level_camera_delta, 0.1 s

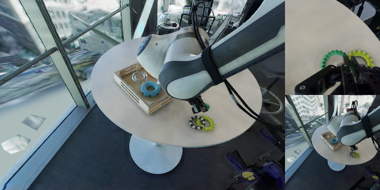R 244 421 330, 70 71 -5, -8 1 -100, 11. Camera 479, 1 73 69, 100 -1 0

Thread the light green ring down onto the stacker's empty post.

R536491533499498499490
